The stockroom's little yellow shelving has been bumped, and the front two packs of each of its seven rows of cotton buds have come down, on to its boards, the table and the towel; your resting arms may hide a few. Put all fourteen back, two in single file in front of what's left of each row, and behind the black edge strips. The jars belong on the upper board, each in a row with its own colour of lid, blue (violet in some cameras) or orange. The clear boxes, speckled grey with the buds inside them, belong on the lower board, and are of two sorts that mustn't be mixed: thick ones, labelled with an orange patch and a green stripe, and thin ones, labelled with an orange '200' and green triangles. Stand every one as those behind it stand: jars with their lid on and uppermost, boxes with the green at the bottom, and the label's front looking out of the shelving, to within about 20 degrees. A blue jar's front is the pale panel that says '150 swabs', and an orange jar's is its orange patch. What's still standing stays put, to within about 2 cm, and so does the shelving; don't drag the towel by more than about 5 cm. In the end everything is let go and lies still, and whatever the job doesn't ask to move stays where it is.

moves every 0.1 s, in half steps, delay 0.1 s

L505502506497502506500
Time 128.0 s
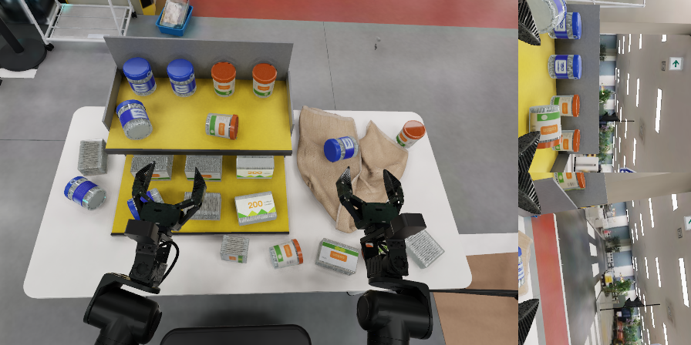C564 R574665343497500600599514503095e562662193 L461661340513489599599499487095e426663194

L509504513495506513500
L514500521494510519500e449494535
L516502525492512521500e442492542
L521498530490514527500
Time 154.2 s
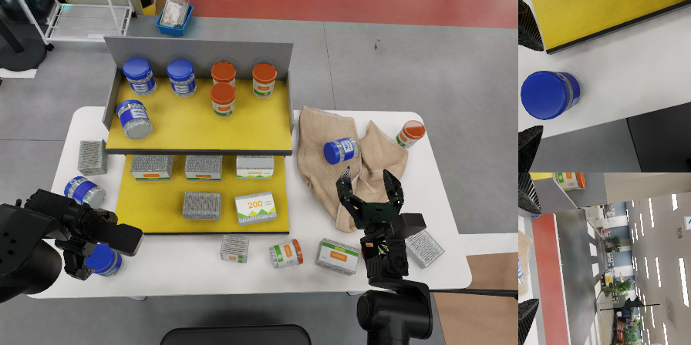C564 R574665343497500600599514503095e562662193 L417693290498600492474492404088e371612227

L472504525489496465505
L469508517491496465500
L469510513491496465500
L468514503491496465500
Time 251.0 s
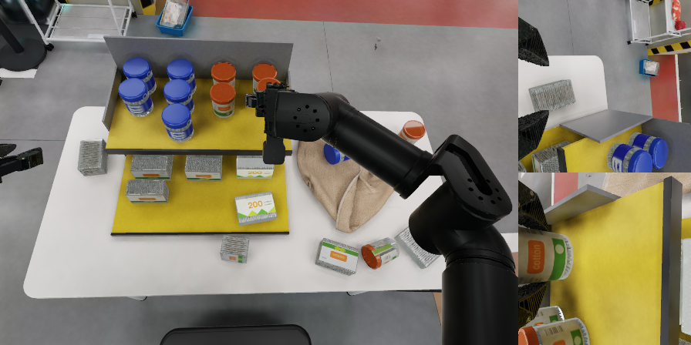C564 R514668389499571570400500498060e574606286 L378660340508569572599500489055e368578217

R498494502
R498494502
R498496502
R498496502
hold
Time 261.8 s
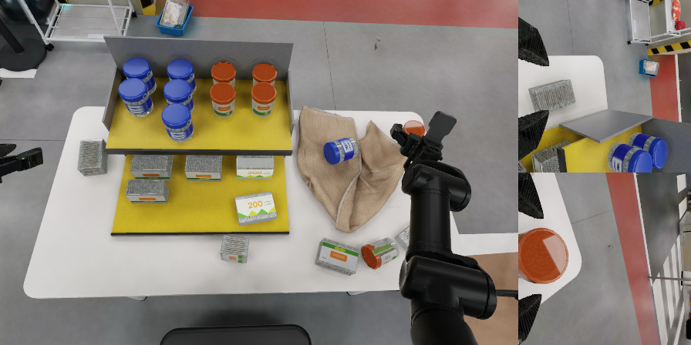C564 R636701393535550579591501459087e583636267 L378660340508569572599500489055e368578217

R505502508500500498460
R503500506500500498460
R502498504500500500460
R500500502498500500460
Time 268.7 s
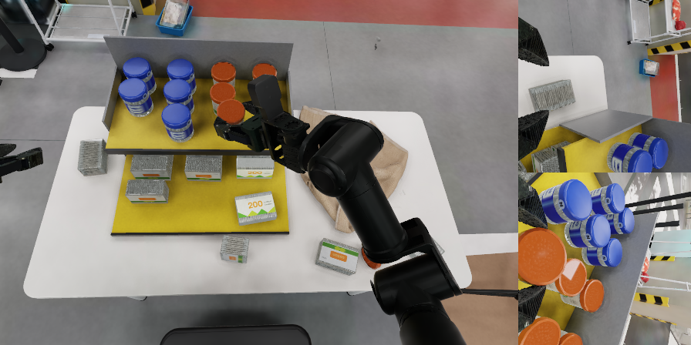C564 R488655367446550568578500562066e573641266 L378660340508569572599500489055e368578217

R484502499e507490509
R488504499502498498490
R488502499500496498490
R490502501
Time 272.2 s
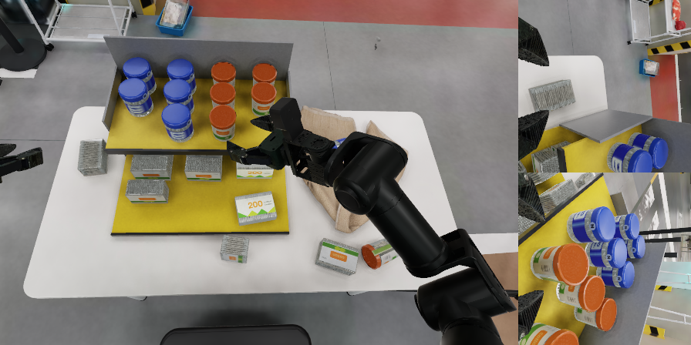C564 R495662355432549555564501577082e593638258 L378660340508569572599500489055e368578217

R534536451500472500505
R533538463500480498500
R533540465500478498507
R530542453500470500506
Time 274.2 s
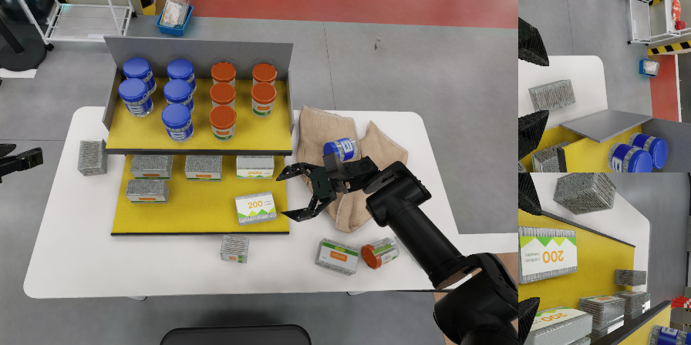C564 R518699328413549491489500599092e596637256 L378660340508569572599500489055e368578217

R504512498500492498500
R504512500500494500500
R504514500500494500500
R504514500500494500500
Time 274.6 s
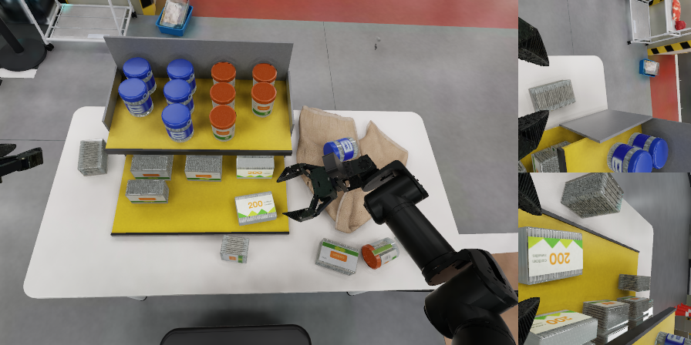C564 R519702327414550486484500599092e592638259 L378660340508569572599500489055e368578217

R502512500500494500500
R500506500
hold
hold
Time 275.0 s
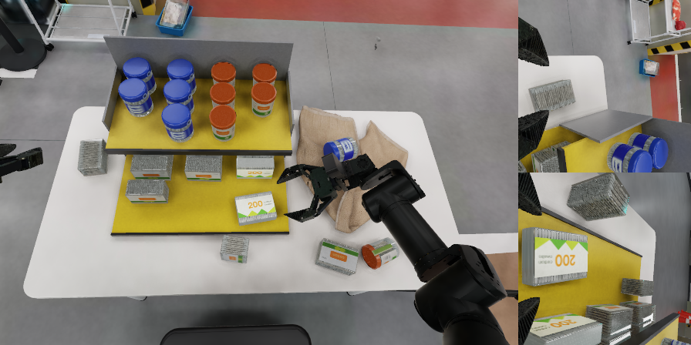C564 R520703327415550484482500598092e589638261 L378660340508569572599500489055e368578217

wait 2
R486508497502498500500
R472516497502496500500
R459520494
R459520496500496500500
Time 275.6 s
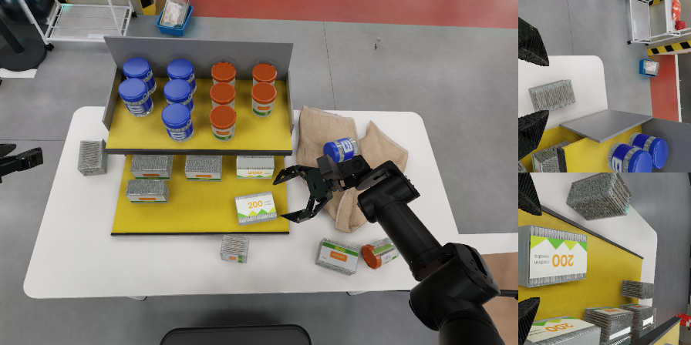C564 R516705327415550483480499598092e587639262 L378660340508569572599500489055e368578217

R474514496
R478510496
R480512496
R479512494
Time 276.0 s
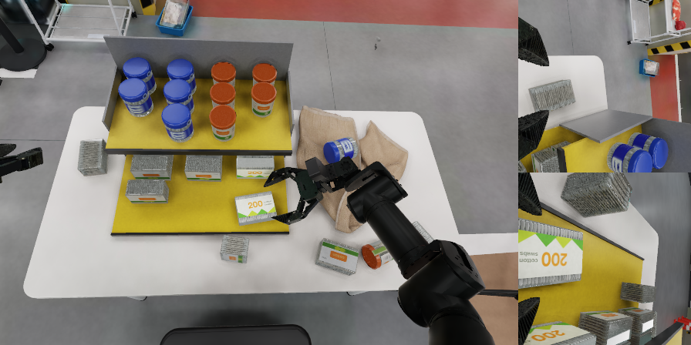C564 R511708326415550482479499598092e583640263 L378660340508569572599500489055e368578217

R483512494
R486512495
R486512495
R489508495
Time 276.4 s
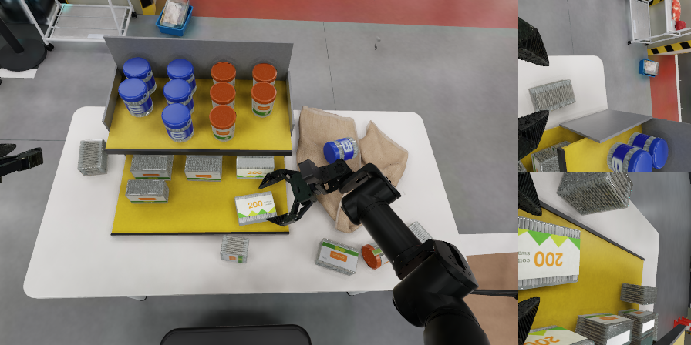C564 R508710325415550482479499598092e581641263 L378660340508569572599500489055e368578217

R490506497
R490508497
R492506497498502500460
R496504498500502500460
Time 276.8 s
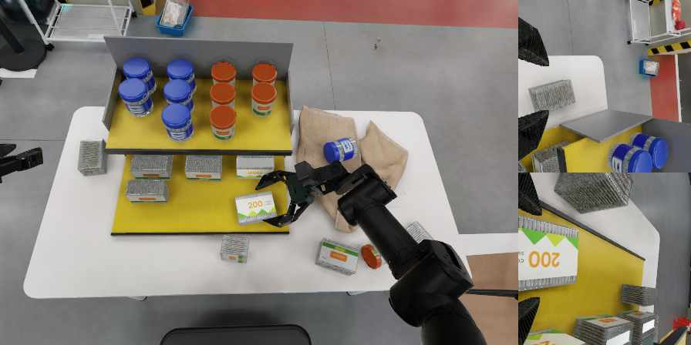C564 R506711325415550482479500598090e579641263 L378660340508569572599500489055e368578217

R498502498500500500460
R500504498500500500460
R502504498500500500460
R502504498498500500460
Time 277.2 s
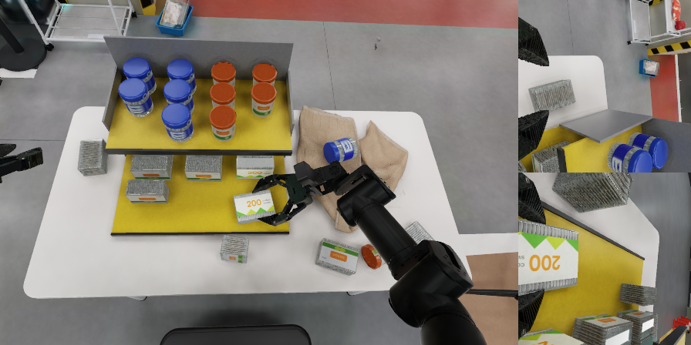C564 R505711325415550482479499598076e579642263 L378660340508569572599500489055e368578217

R502504498
R502504498
R502504498
R502504498
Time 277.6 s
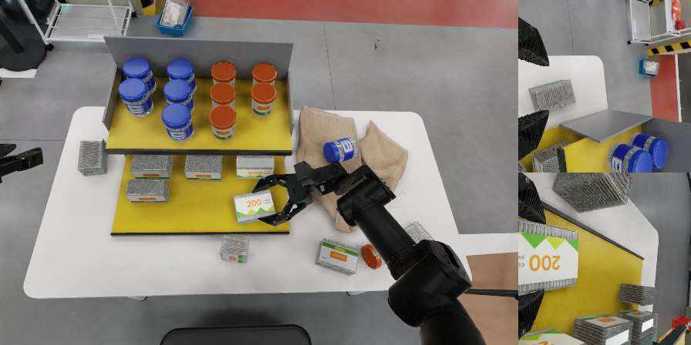C564 R505711325415549482479499598076e581641263 L378660340508569572599500489055e368579217

R502504498
R502504498
R502504498
R502504498
R502504498
R502504498
hold
R502482498 L516500505500508496500
R502462498 L531500509499514494500
R496436500510496501490 L547498514499518492500
R488424503518494502490 L560496515497522490500
R484432503524490504490 L569492512499526488500
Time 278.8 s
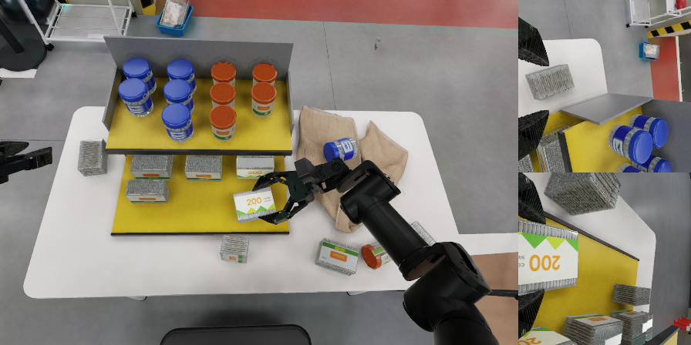C564 R504702325416551483477495597076e586640261 L387661342521570568597495475055e367586219

R480446506529488505490 L571486509501528486500
R482460506522492504490 L553490505501520490500
R483462508522492504490 L555484505503518488500
R483462510526490504490 L566484498501524488500
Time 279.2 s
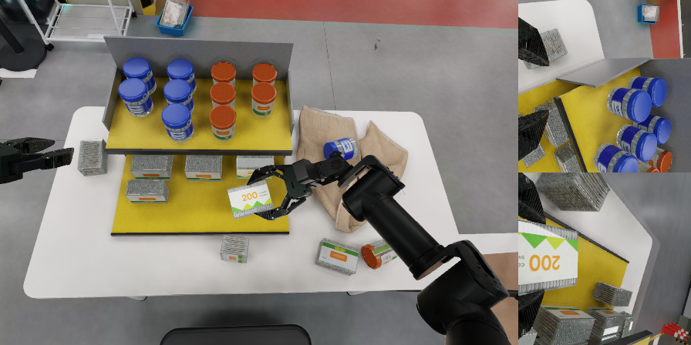C564 R501695325416552485472481594076e590638260 L399660342536568564591488461055e367597221

R483464510524492504490 L558490497501522490500
R481464508524492504490 L560488494503522490500
R481464508528490503490 L565490488503524488500
R481464508524492504490 L561494488501522490500
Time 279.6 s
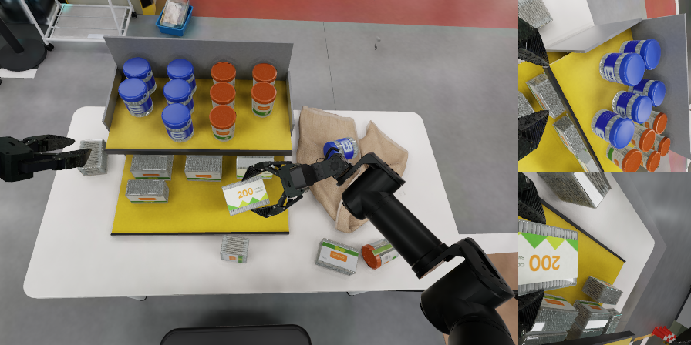C564 R497690326416554490466462586076e592637260 L413657340554563556581480444055e369604223

R482466506524492504490 L561496486503522490500
R480464506526490504490 L569492482503524488500
R480466506524492504490e498502498 L562496480503522490500
R481464508524492504490e498504498 L563494482503522490500
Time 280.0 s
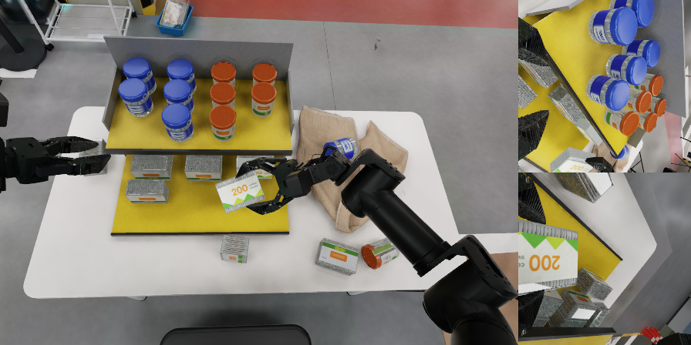C564 R495686326416554494462450578076e592637260 L424656337565558548571476433055e370608225

R476464504527492506490 L568494478503524488500
R478466504525492506490 L564496480505522487500
R480466502524492504490 L562496478505522489500
R480466504526492504490 L568498474505524487500
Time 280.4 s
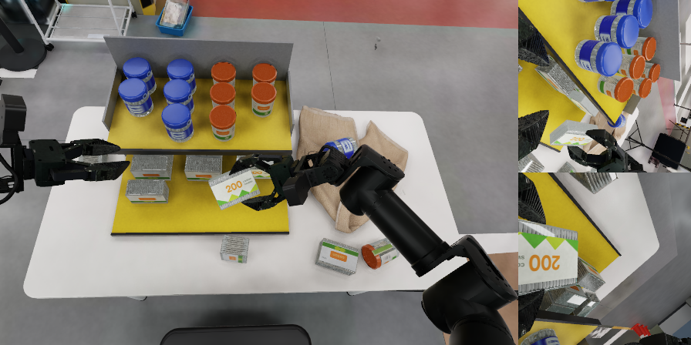C564 R491681327416553499459437566076e592637260 L436655333577551539557473422055e371612227

R480462504524492504490 L566496476505524487500
R480464504526492504490 L564498474503522488500
R478460504530490503490 L562496476505522489500
R482466502524492504490 L548498481505516491500
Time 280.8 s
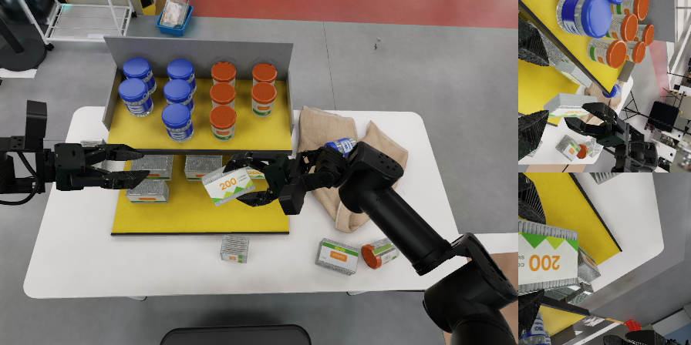C564 R487677328415552504456426551076e592636260 L449654328586543527541472413055e374617229

R482464504524492504490 L543498484503514492500
R484466503524492504490 L537498483501514494500
R482464504522492504490 L533500485501512494500
R484468503522494502490 L518498494502506496500e508518503
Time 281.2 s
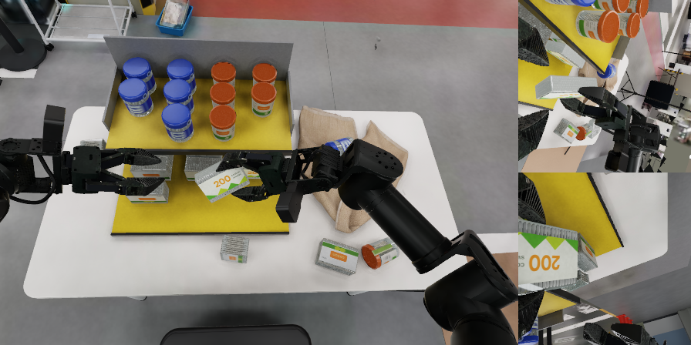C564 R484672328414550508455417533076e593636261 L459653324591537518529472408055e376621232

R484468501520494502490 L506502499e506512499
R486470499516494503490
R490476501514496503490
R490476501512496503490
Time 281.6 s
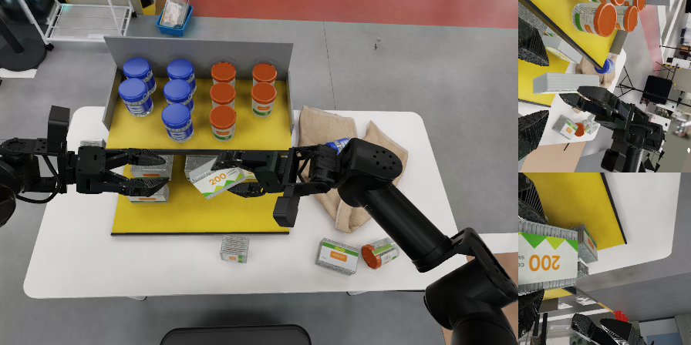C564 R481668328414549511454414523076e593635261 L459654324592537517528472408055e377623232

R490478501512494503490
R490478501514494503490
R492480503510498503490
R494484501
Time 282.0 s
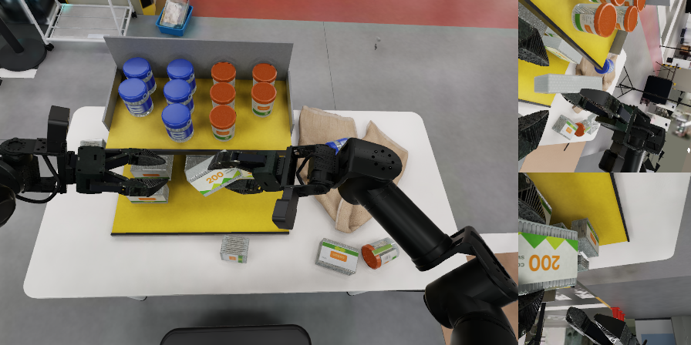C564 R480666328413547512454412514076e593635262 L459654324592537517528472408055e377623232

R498490500
R500492502
R500492502
R500492502
R500494502
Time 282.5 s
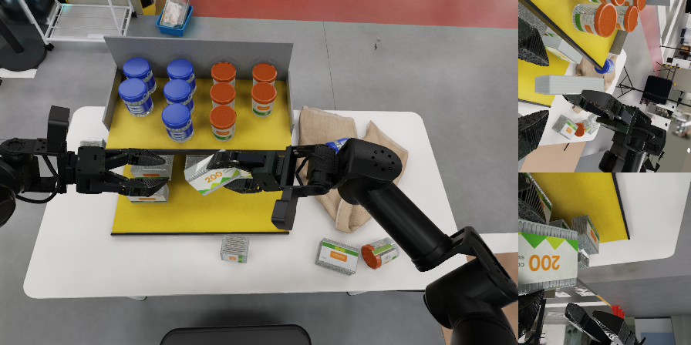C564 R479665328412547513455412513076e593635262 L459654324592537517528472408055e377623232

R500496500
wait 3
L513510505500502498500
L523518510500504496500
L537522511499504494500
L539518510
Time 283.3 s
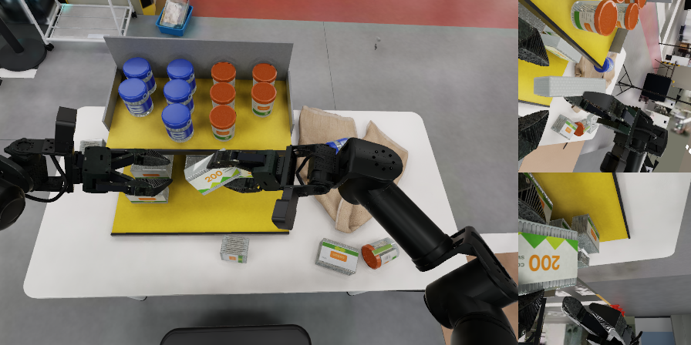C564 R479665328412546513455412513076e593635262 L463657326593534515526471408055e379626234

L527512506
L520508504
L520510504
L524510502
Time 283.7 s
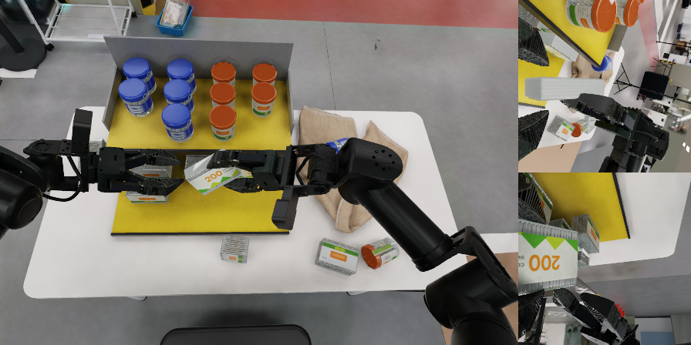C564 R479665328412546513455412513076e593635262 L467659327593534515526471408055e382629236

L520506502
L518504502
L516504501
L514504501
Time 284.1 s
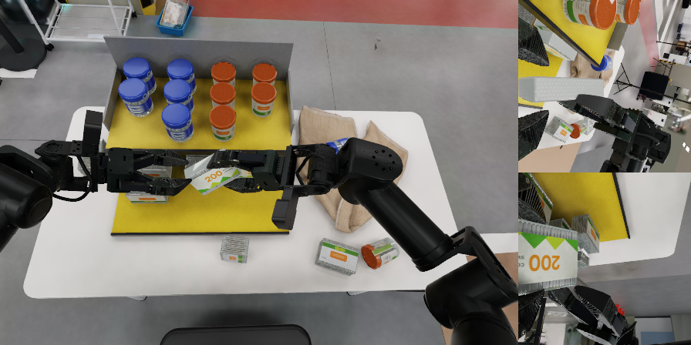C564 R479665328412546513455412513076e593635262 L471660327593534515526471408055e384631238

L514504501
L514504501
L510504499500502500460
L506502499500502500460
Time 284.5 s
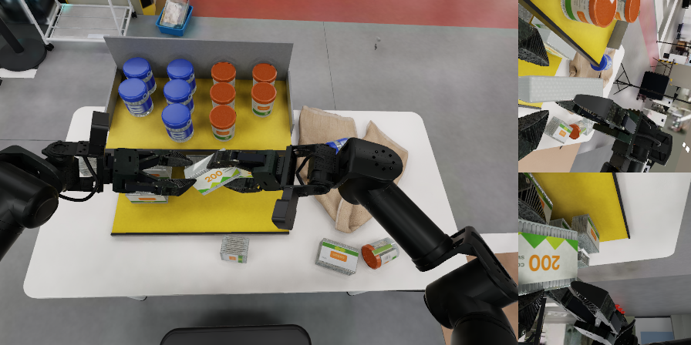C564 R479665328412546513455412513076e593635262 L473661328593534515525471408047e384632238

L502500500500500500460
L502500500500500500472
L502500500500500500475
L502500500500500500475
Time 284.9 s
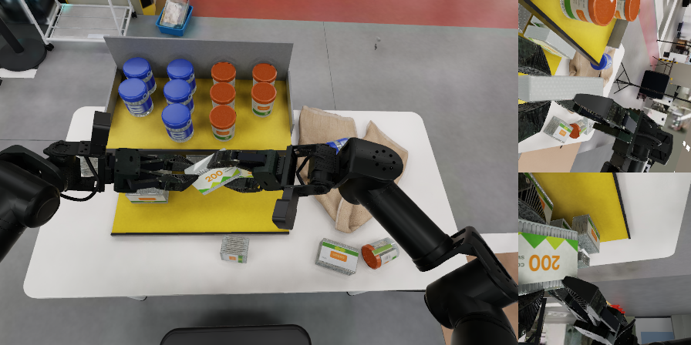C564 R480665328412546513455412513076e593635262 L474661328593534515525471408026e385632239

L502500500500500500475
hold
R498500498500500500517
R498500498500500500517
R498500498500500500515
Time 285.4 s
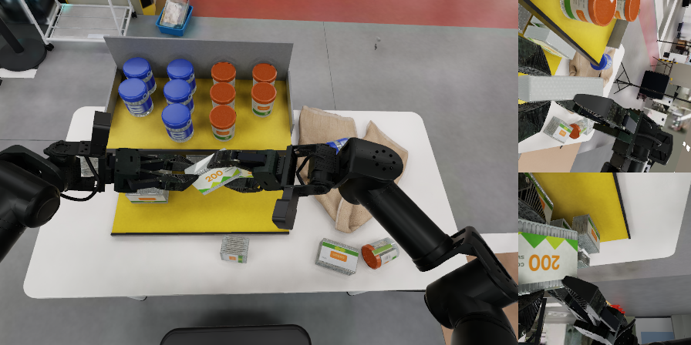C564 R479664328412546513455411513081e593635262 L474661328593534515525471408026e385632239

R502502502498500500508
R502502502
R502504504
hold
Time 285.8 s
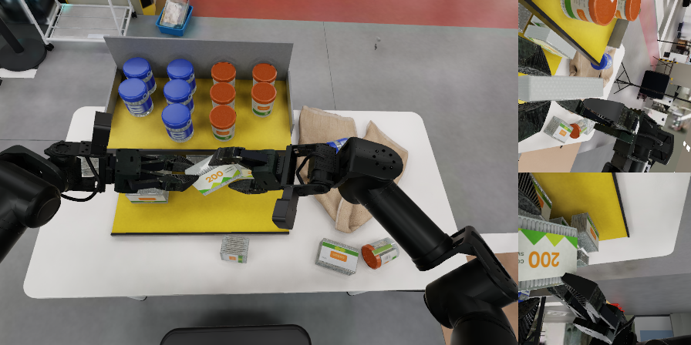C564 R479664328412546513456411513093e593635262 L474661328593534515525471408025e385632239

hold
R520492496
R538480495
R560474494
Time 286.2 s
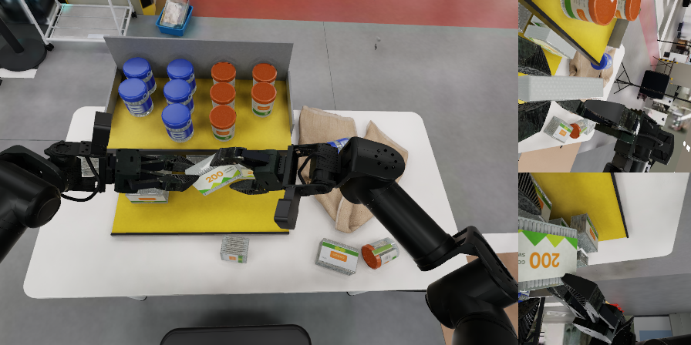C564 R481663328412546512456411513093e594634261 L474661328593534515525471408025e385632239

R570474494500504500500
R558482497
R558488497496508502500 L506506503502502504490
R566490494492512505500 L513514505503504506490
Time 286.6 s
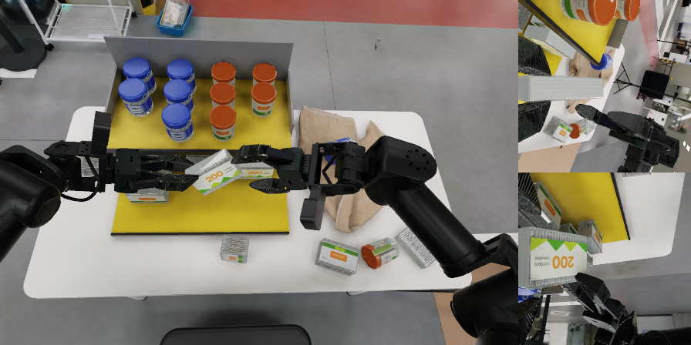C564 R494658326412545514457411515093e603630256 L474661328593534515525472407026e385632239

R578494497490514505500 L516518505503506508490
R554498497494510503500 L510516503503504506490
R554502497492512505500 L516518505503504508490
R562500496489516509500 L523530508505506512490
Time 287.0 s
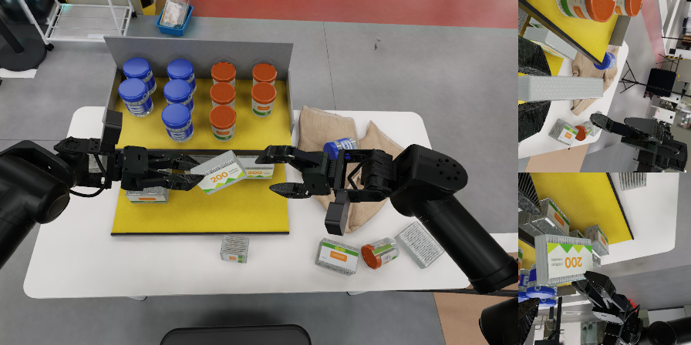C564 R504657326412543519461411523093e611627249 L477663329592538513523475406026e387632242

R580506499487520507500 L529532509505508512490
R556506497492514503500 L521522506503506508490
R556508497492514503500 L525526508505508512490
R564504496489518507500 L531538511508510517490
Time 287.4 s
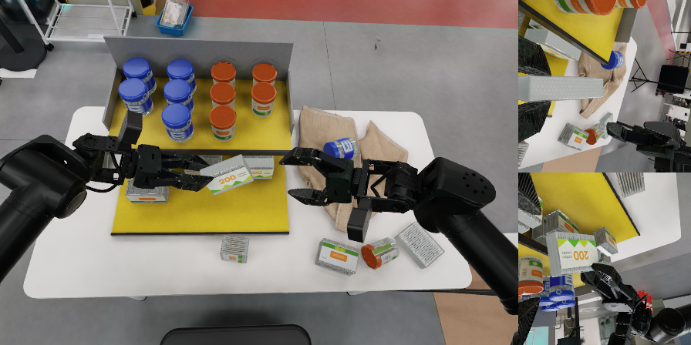C564 R517657325412540526470411534093e618622240 L482669331589545510521482404026e391634247

R580510499485522507500e533468449 L541542510508512517490
R552508497490514503500e519482466 L527528506503508512490
R552508497490514505500 L529534507505510514490
R562504494489518507500 L538548515508512519490
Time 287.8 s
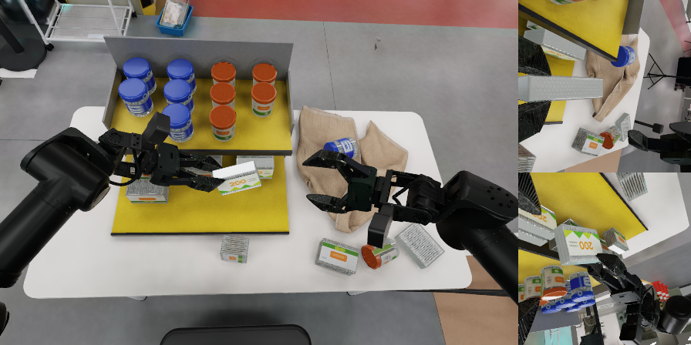C564 R529657325413537533479413544093e623617233 L488676333584554507516488402026e397634253

R566512496488518505500 L545544510508512517490
R552510495490514503500 L537536509507510515490
R540506496492512503500 L527534510505510516490
R534504499494510503500 L525530508505508514490
